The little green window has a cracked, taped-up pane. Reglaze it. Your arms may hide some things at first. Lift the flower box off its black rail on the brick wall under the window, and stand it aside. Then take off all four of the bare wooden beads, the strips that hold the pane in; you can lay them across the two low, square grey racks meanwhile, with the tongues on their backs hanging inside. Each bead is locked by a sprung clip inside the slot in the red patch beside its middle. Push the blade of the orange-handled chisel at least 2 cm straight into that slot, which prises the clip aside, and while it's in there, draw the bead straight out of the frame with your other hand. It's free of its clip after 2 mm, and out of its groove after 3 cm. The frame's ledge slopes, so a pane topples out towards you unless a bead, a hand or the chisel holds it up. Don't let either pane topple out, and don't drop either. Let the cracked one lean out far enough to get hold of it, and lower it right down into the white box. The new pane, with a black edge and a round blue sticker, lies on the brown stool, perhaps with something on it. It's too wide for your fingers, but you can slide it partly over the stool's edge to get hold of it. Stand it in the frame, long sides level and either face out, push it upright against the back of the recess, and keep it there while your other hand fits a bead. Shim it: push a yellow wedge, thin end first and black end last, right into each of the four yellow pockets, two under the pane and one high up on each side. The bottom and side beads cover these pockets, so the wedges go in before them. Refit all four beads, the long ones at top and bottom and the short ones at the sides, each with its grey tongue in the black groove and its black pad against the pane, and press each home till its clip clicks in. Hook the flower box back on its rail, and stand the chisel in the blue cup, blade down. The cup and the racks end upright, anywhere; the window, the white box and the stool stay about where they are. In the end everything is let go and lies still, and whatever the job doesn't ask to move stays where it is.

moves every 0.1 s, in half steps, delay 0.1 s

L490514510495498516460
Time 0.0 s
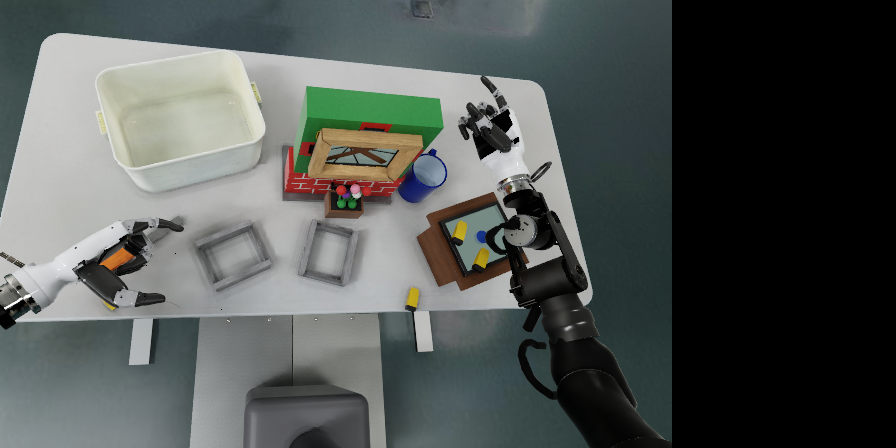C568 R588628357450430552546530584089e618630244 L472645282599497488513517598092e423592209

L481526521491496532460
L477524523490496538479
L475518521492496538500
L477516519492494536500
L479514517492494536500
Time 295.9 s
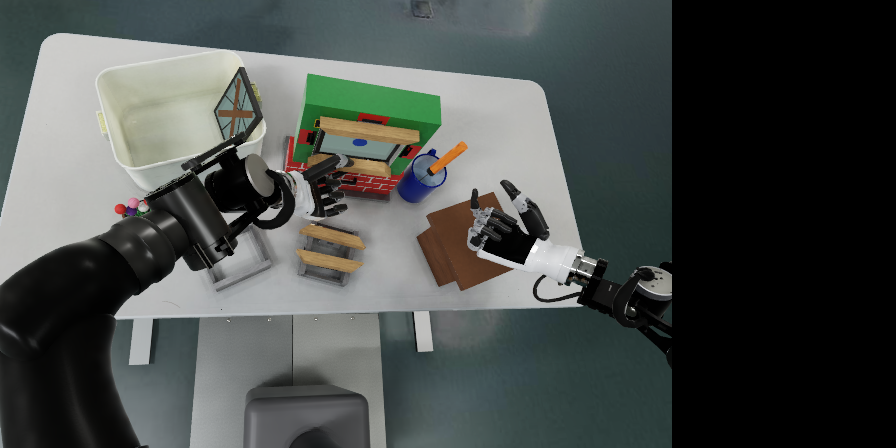C568 R589629314474482595465593509046e660585229 L538653330574498568501600502018e461593260

hold
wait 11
L498498498
L498498494
L498500492
L500500494
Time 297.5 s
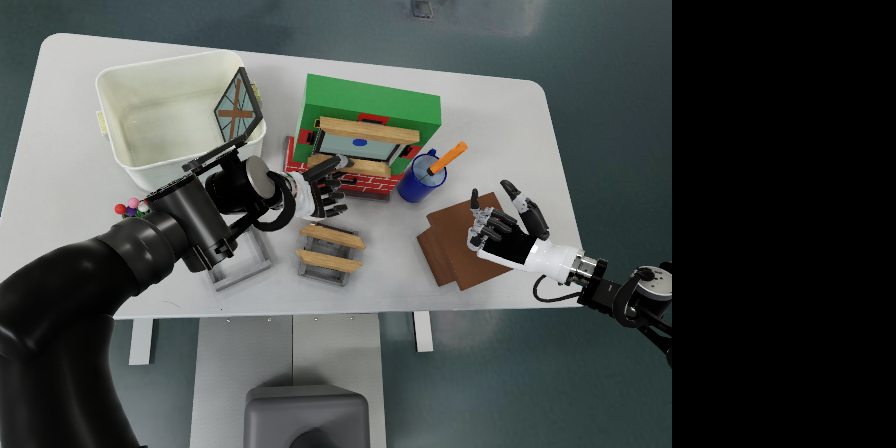C568 R589629314474482595465593509046e660585229 L538653330573498568501600503018e460593260

L500500494
L500500494
L500500494
L500500494
L500500494
L500500494
L500500496
L500500496
L500500496
L500500496
L500500496
L500500496
L502500492
L505500488
L505500484
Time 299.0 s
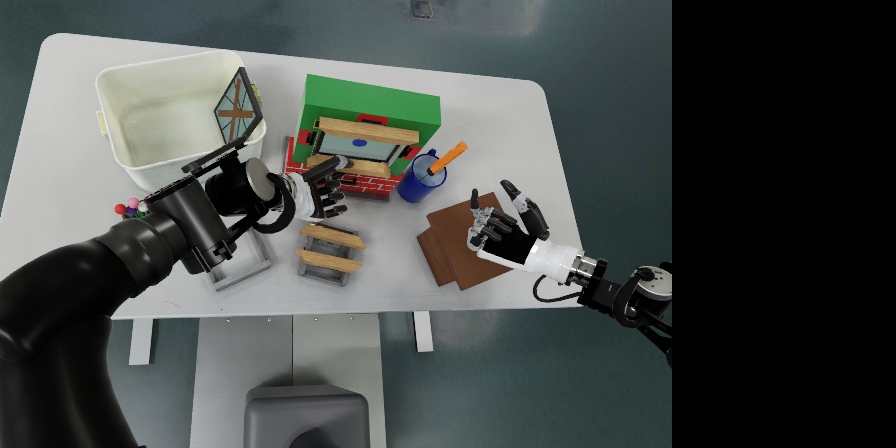C568 R589629314474482595465593509046e660585229 L538652330573497568500600503018e460593260

L507500482
L509500482
L509500480
L511500482
L511500484
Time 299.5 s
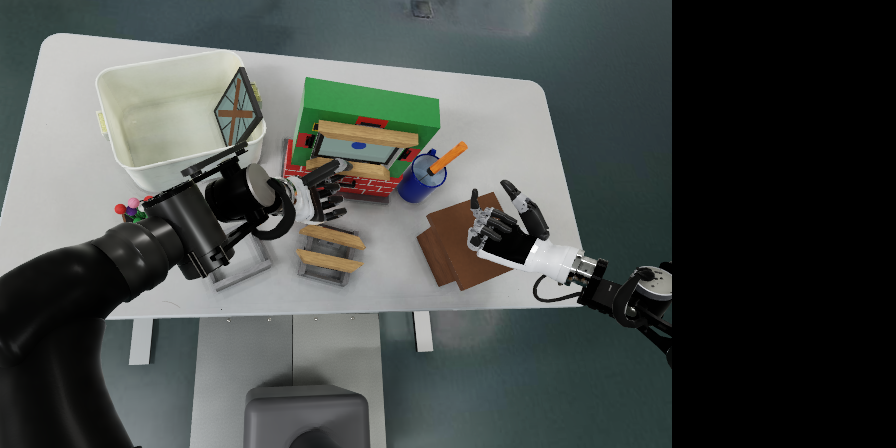C568 R589629314474482595465593509046e660585229 L537652328572497569500600504018e459593259

L511500486
L511500486
L511500486
L511500486
L511500486
L511500486
L511500486
L511500486
L511500486
L511500486
L511500486
L511500486496504498520
L511500486496504498520
L511500486496504498514
L502500496
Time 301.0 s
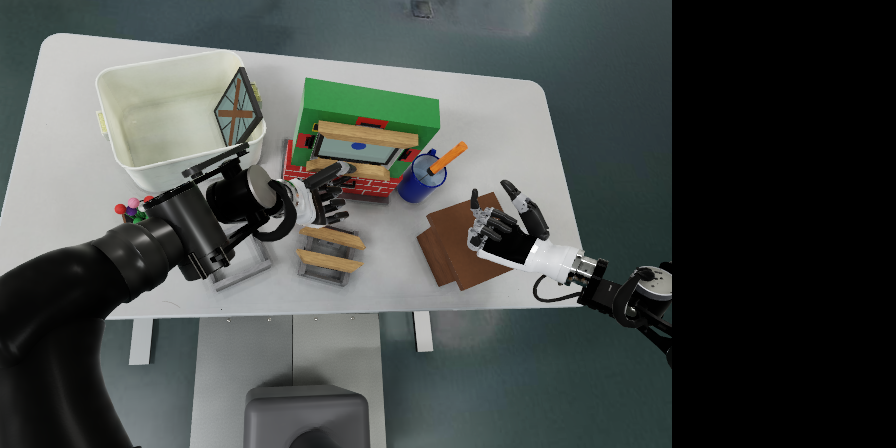C568 R589629314474482595465593509047e660585229 L539652327573498568501600503028e458593259

hold
hold
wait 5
L493500472502500500505
L486500443502500500505
L478508447510510508500
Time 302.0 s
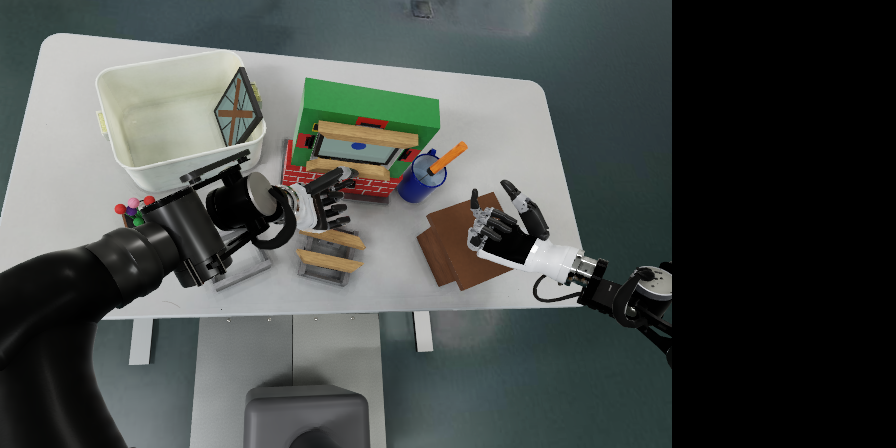C568 R589629314474482595465593509047e660585229 L539652323574497567501600503030e456592258

L478510465519518515500
L483506479525522517500
L487502483525522519500
L486500489525522519500
L486500489525522519500
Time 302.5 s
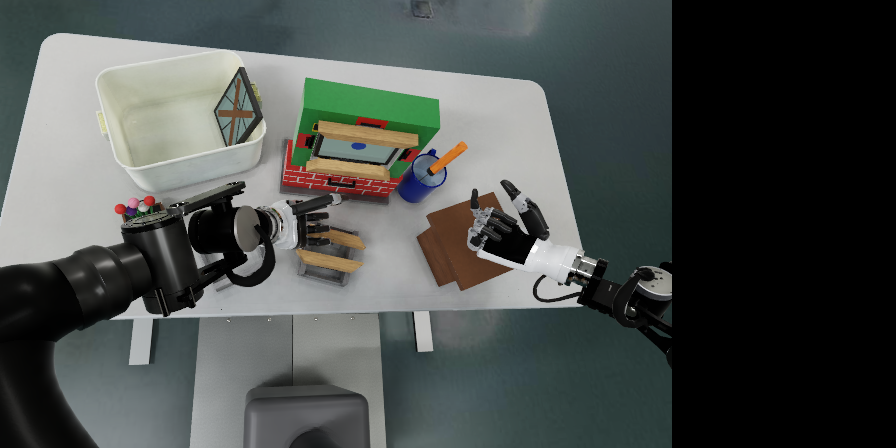C568 R589629314474482595465593509047e660585229 L535654314585497552489597523031e451589255

L486500491525522519500
L488500491525522519500
L490502494525522521500
L490502492523522521500
L492502490523522521500
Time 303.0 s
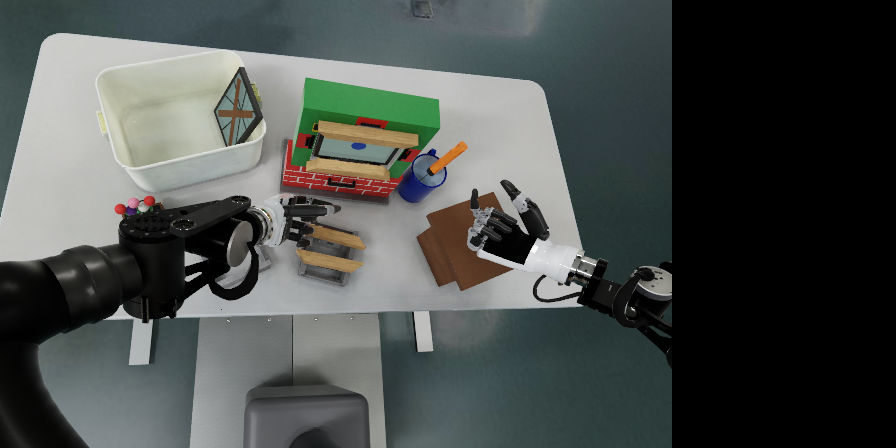C568 R589629314474482595465593509047e660585229 L531656311594505534479586547031e450584255

L492504490523522523500
L493504488523522523500
L495504488521524523500
L495506486521524525500
L497506486521522525500
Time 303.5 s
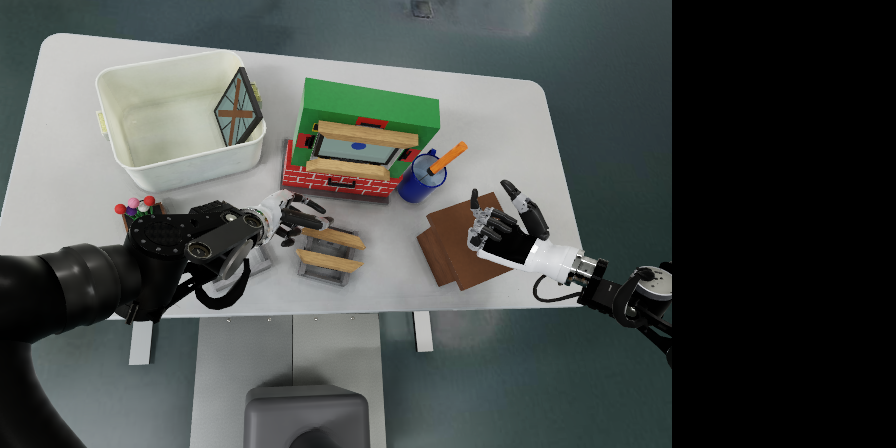C568 R589629314474482595465593509047e660585229 L529658308597520515475569567031e451579256

L501506484521522523500
L501506484521524525500
L501506482521524525500
L503504482521524523500
L505506480521526523500
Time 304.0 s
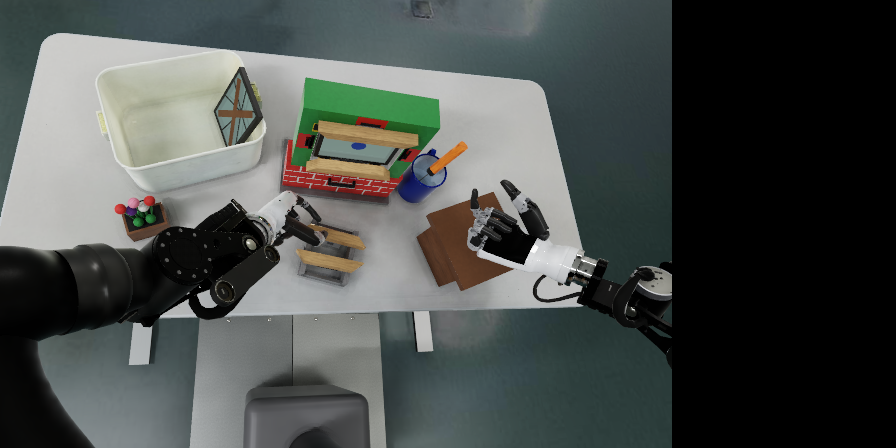C568 R589629314474482595465593509047e660585229 L527660303591540501477550584031e455574257

L505508480521526523500
L507508480521526523500
L509510480521526521500
L513512481521526521500e526498511
L513514479521524521500
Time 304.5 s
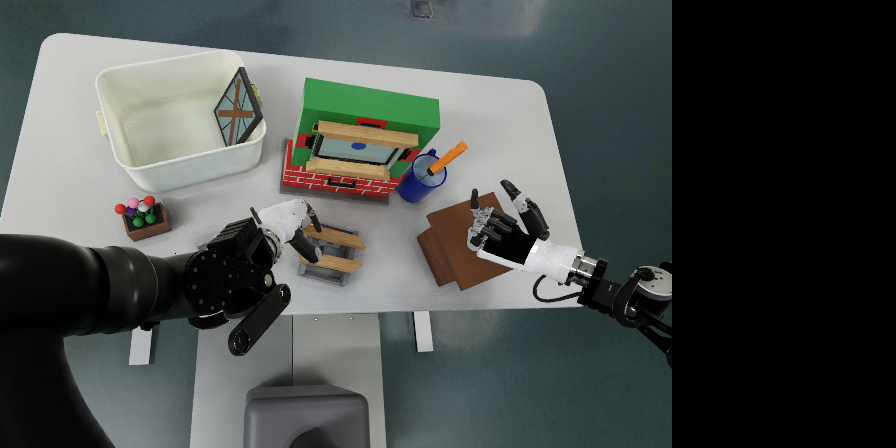C568 R589629314474482595465593509047e660585229 L527663299580559491489528595031e461570259

L507510486511514513500
L509508486511514513500
L506508490515516515500
L511508486513516513500e518506507
L508506490513514513500e510512504
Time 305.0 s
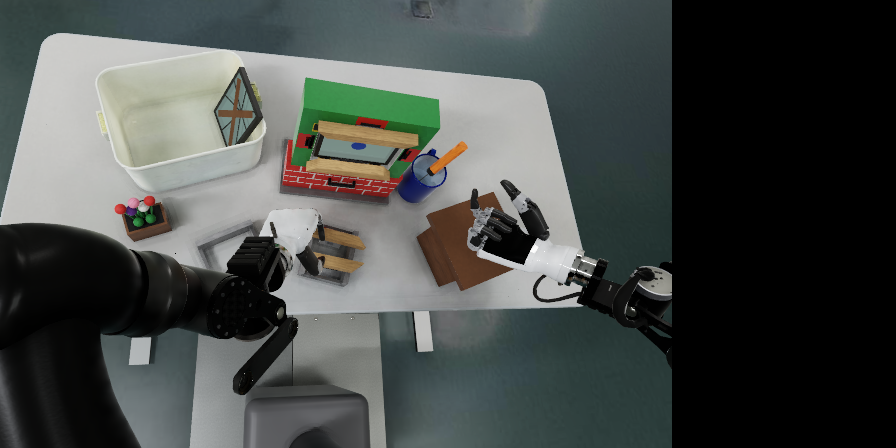C568 R589629314474482595465593509047e660585229 L529665296569571489501514599031e467570261

L504510490513510513500
L505510488515512515500
L501510488508508510500
L500508490512508511500
L500506492521512517500
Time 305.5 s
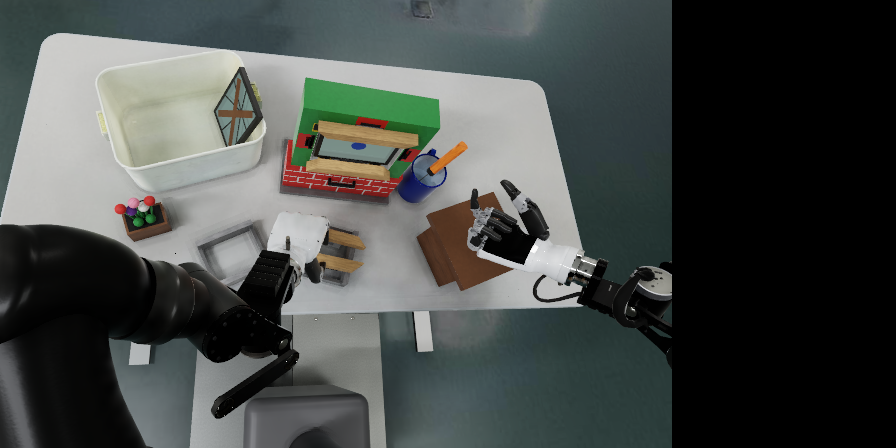C568 R589629314474482595465593509047e660585229 L530666294559580492510502599031e467574262

L499510488510506510500
L502506492
hold
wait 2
L504514498
L506524498
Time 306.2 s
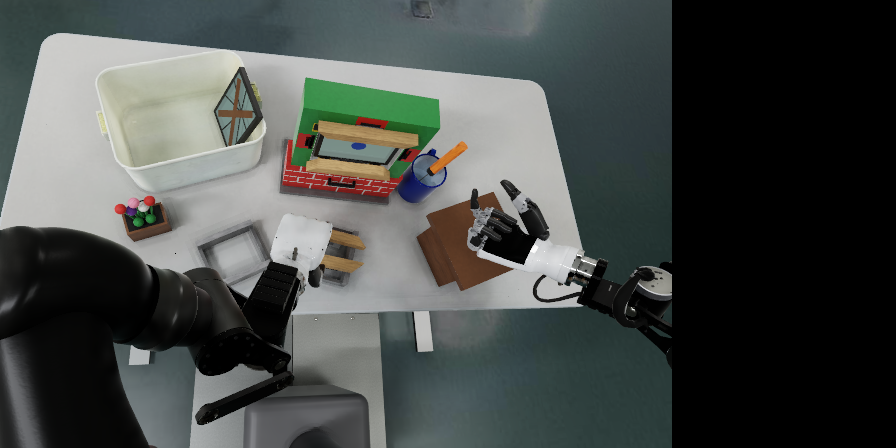C568 R589629314474482595465593509047e660585229 L530667293554584496514496599031e467577263

L506526496
L504520496
L504516498
L504512500
L504512498
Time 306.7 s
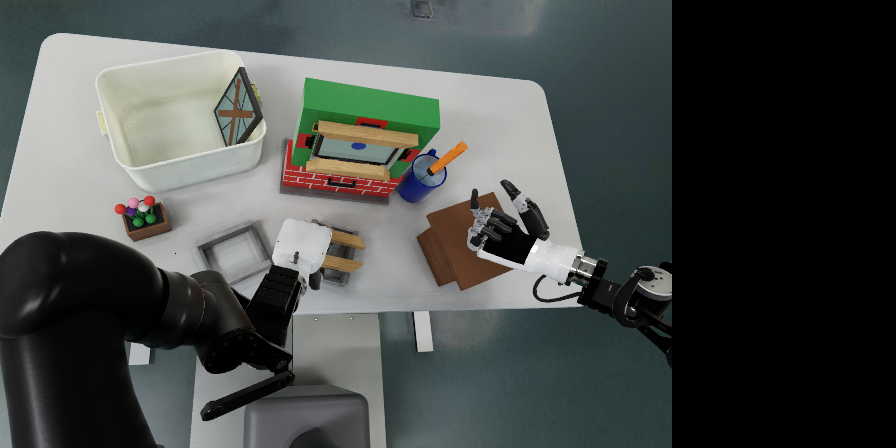C568 R589629314474482595465593509047e660585229 L531672293554584495515497599031e468582263

L504510498
L504510498
L504510500
L502508500
hold
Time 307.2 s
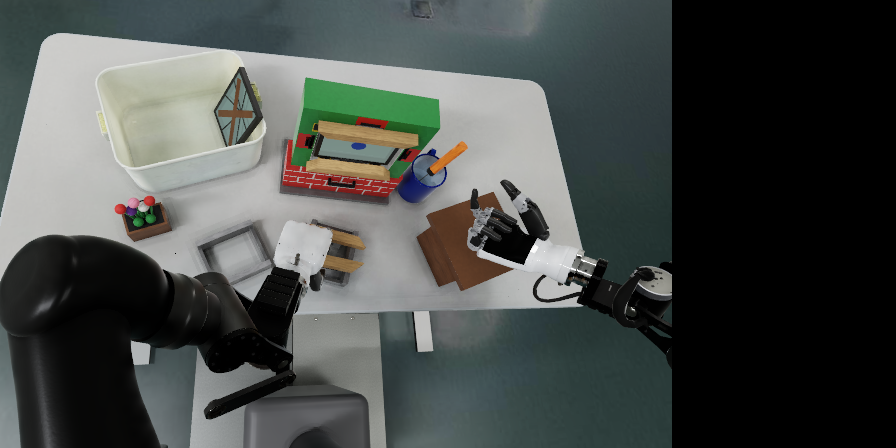C568 R589629314474482595465593509047e660585229 L531675293554584495515497599031e468584263

hold
hold
hold
L500500500500500500466
L500500500500500500466
L500500500500500500486
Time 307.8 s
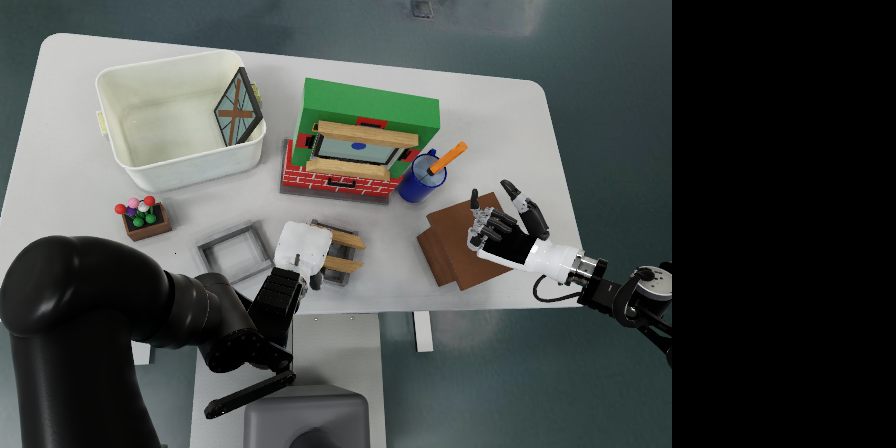C568 R589629314474482595465593509047e660585229 L531675293554584495515497599018e468584263

L500500500500500500486
L500500500500500500486
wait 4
L500462500
L500424500
L504430508494490492490
L505458512485480483490
L502486506477476481490
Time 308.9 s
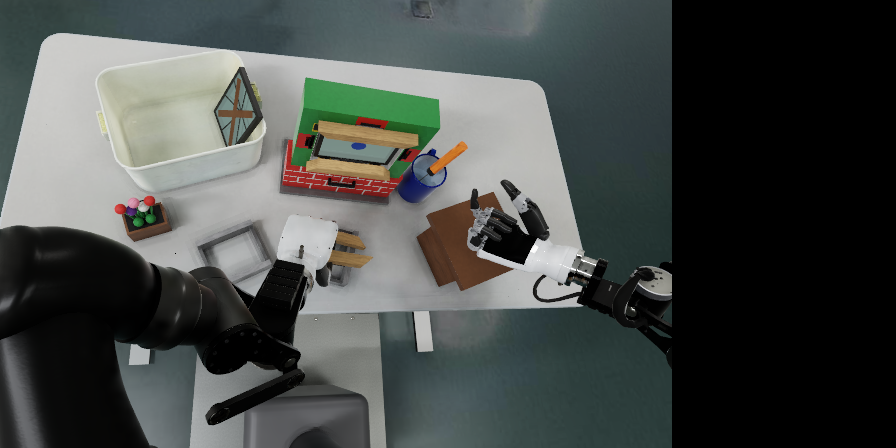C568 R589629314474482595465593509047e660585229 L533664293559581494510501600018e466577262

L500494506477474479490
L502496506477474479490
L502494504477474479490
L502492506477476477490e482506493
L502494506477476477490e484502493
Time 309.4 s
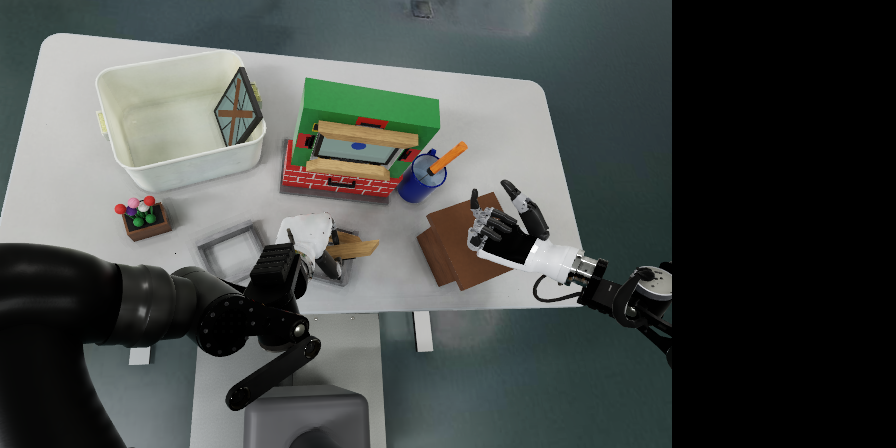C568 R589629314474482595465593509047e660585229 L535662294575566493489522597018e459580260

L506488510481476479490
L506488508479476477490
L504490506477478477490
L500492506477476477490
L502492506477476477490e486506493
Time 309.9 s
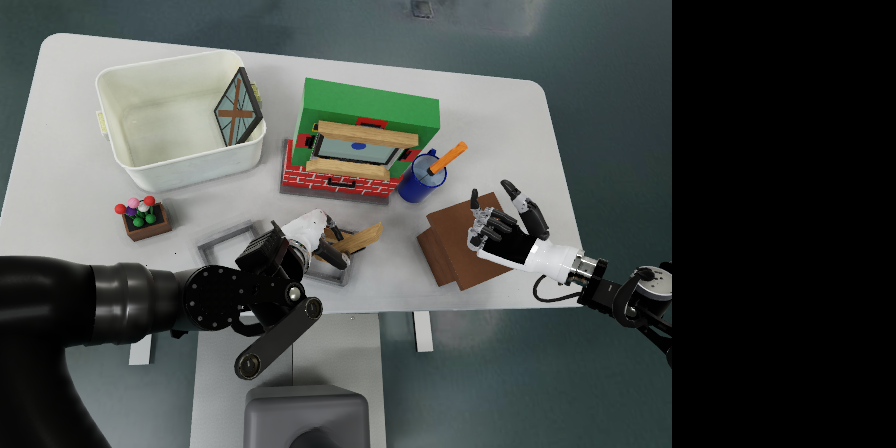C568 R589629314474482595465593509047e660585229 L537658295588547499477545586018e455583258

L502494506477476477490e490502494
L505486512479478477490
L504488508477478477490
L502494506477478477490
L502494506477478477490
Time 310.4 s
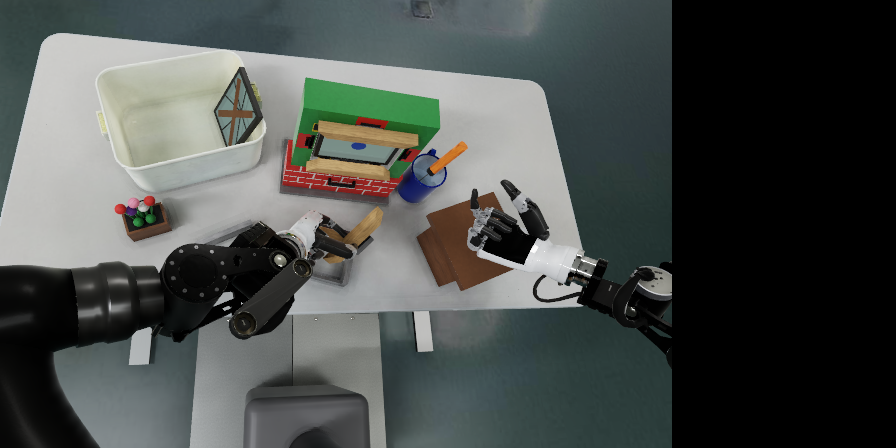C568 R589629314474482595465593509047e660585229 L539655297595528511473567569018e452586256

L502496504477478477490e490512494
L504496504475478477490e492510494
L506492506477478477490
L506494506477478475490
L502498504477478477490
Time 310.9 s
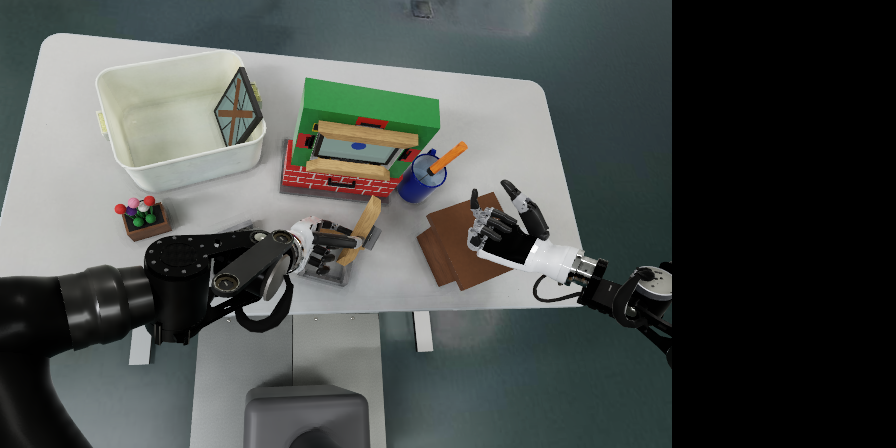C568 R589629314474482595465593509047e660585229 L542652298596510526478585547018e449591254

L504498504477478477490
L504498504475478477490e496514494
L506500504475478477490e496512494
L508492508479478475490
L508494504477478475490
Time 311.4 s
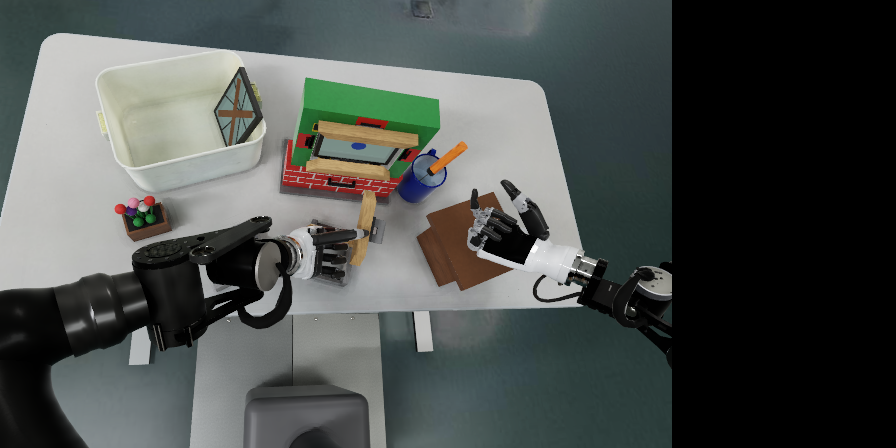C568 R589629314474482595465593509047e660585229 L543650300590497544491597524018e448597252

L508500502475480477490
L508500502475478477490
L508500504477478477490e500512496
L508500502475478477490e502508498
L508490510479478477490
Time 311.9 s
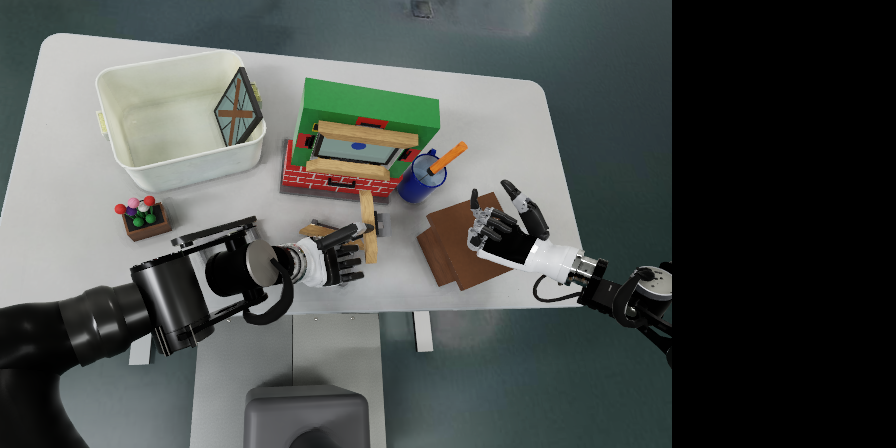C568 R589629314474482595465593509047e660585229 L546649301577490563511599502018e447603249

L510492506477478477490
L508498504475478477490
L508498504477478477490e504512498
L508500504477478477490e504506500
L510490508479480477490
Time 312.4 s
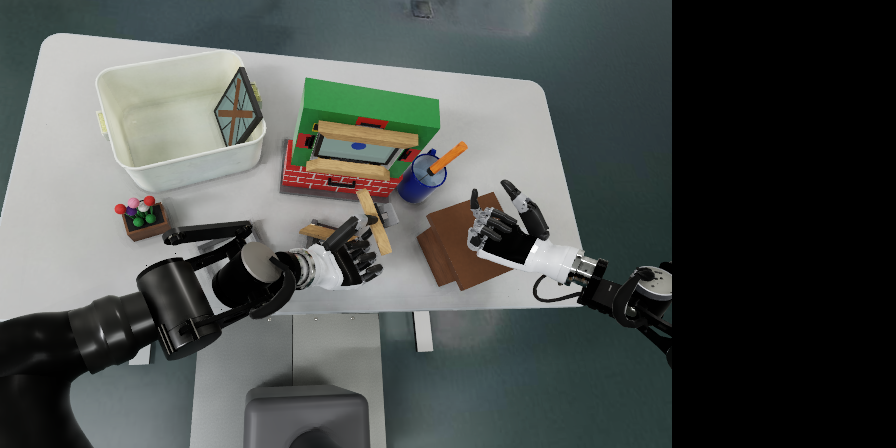C568 R589629314474482595465593509047e660585229 L547647304560491580533593486018e448608247

L510490508477480477490
L508494506475478477490
L510494506475478477490
L512494505475480475490e510514498
L510492506475480475490e510512500
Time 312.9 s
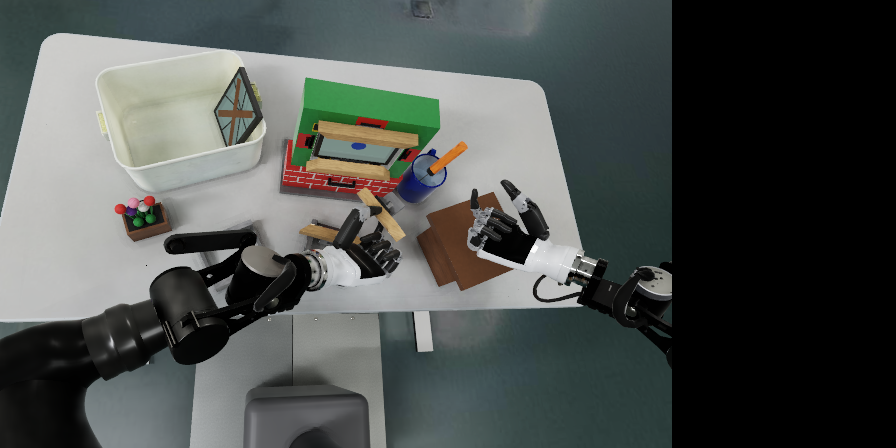C568 R589629314474482595465593509047e660585229 L549644306542499591555580476018e450613246

L507488512477478477490
L510490510477478477490
L512492507475480475490
L512488509475482475490
L510488508475480475490
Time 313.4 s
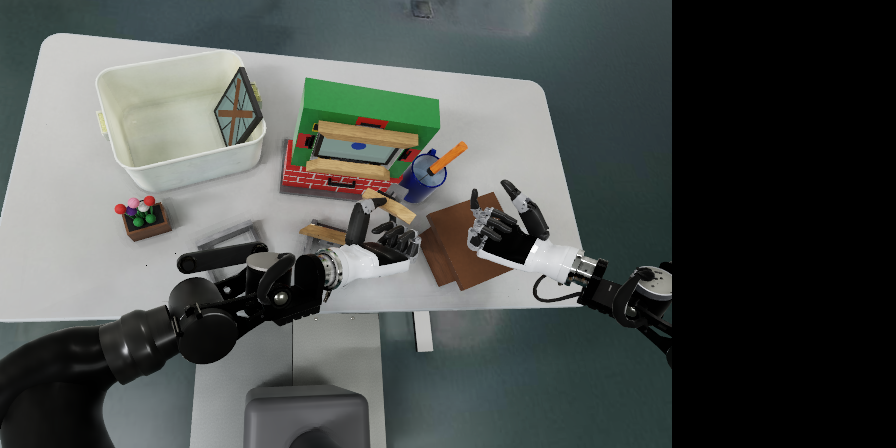C568 R589629314474482595465593509047e660585229 L551641310525512596576559473018e453618245

L510490510477480475490
L512490509475482475490
L510490510475482477490
L508490510475482475490
L508492510473482475490
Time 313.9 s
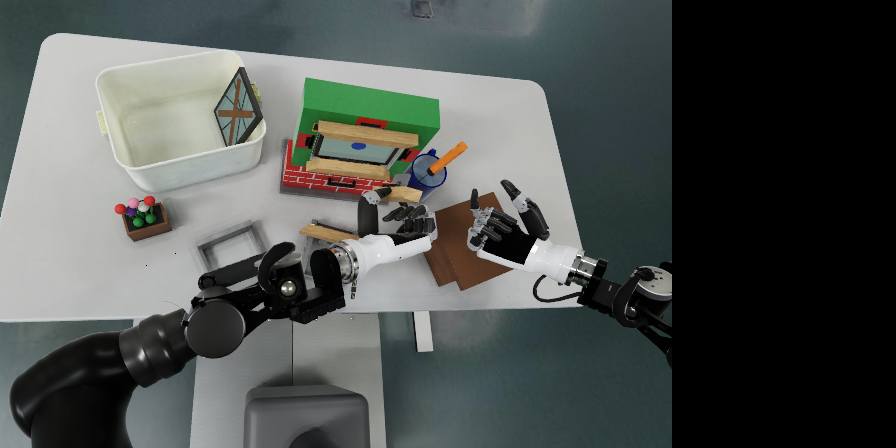C568 R589629314474482595465593509047e660585229 L553638313512530595591534477018e458623244

L508494508473482477490
L510494506475484477490
L508496506477484477490
L506498506475484479490
L508498504475486479490
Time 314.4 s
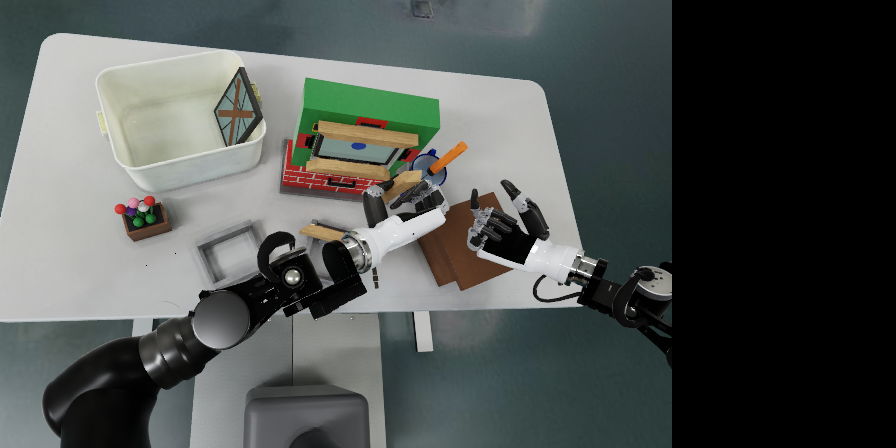C568 R589629314474482595465593509047e660585229 L554636316506549587599509488018e464627242

L506498500487492487490
L504502498496498496490
hold
hold
hold
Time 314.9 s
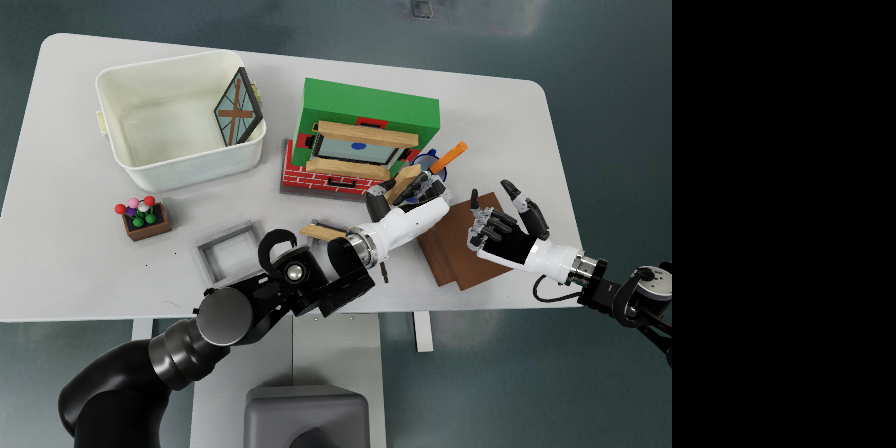C568 R589629314474482595465593509047e660585229 L555636316506556583600501492018e466629242

hold
L502500504
L502500508502498500490
L502498510
L502500510
L500500510
L500498510e510504498
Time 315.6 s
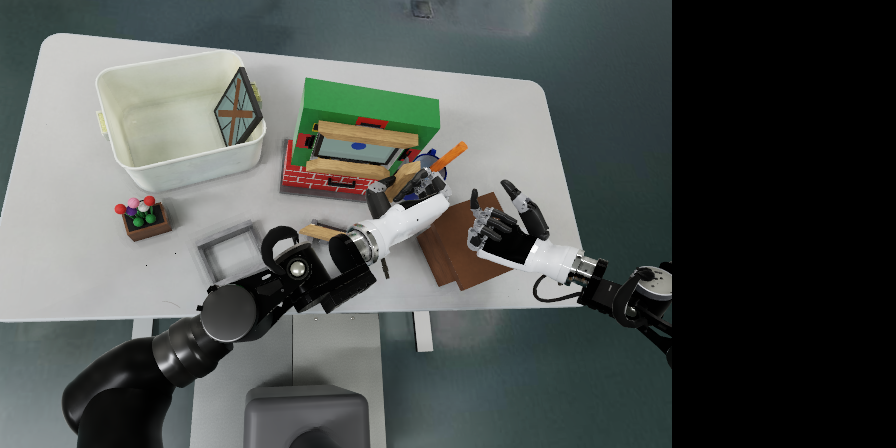C568 R589629314474482595465593509047e660585229 L555636318505555583600501493018e467629242

L502498510e510506498
L504502502
hold
hold
hold
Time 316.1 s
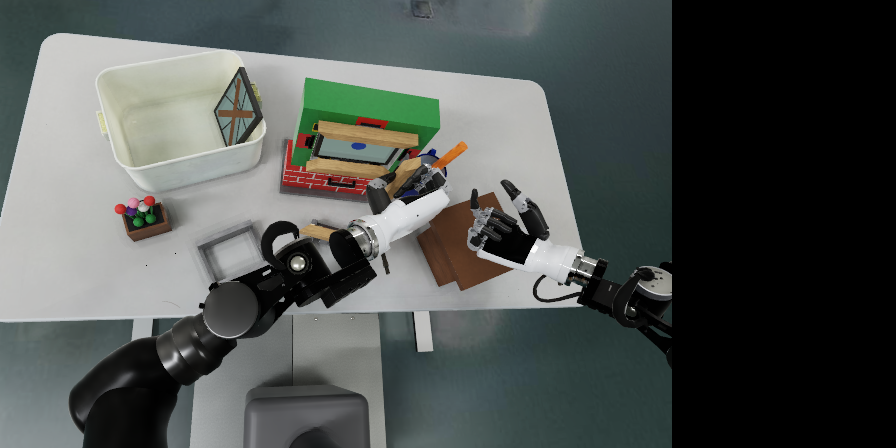C568 R589629314474482595465593509047e660585229 L555636320505555583600501493018e469630242

L498498502500498498490
L498498504
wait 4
L500500502
L500500504
L500500508
L500500510
L502498506
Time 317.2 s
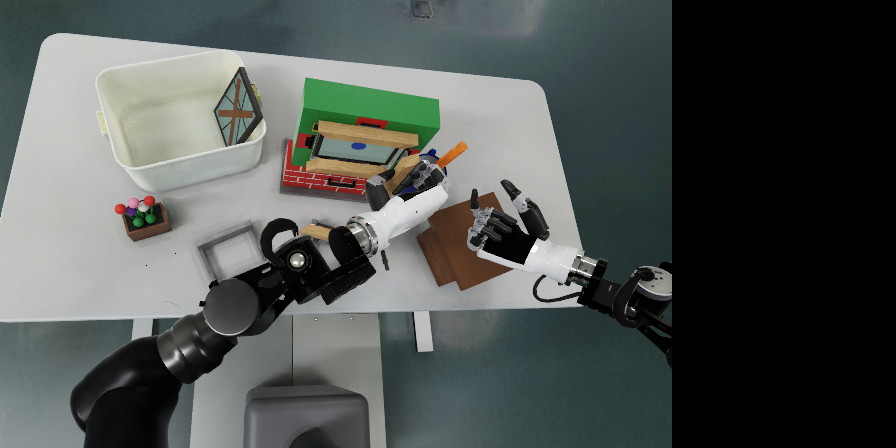C568 R589629314474482595465593509047e660585229 L555636321505555583600500494018e469630242

L502498506
L500500510
L500500508
hold
hold
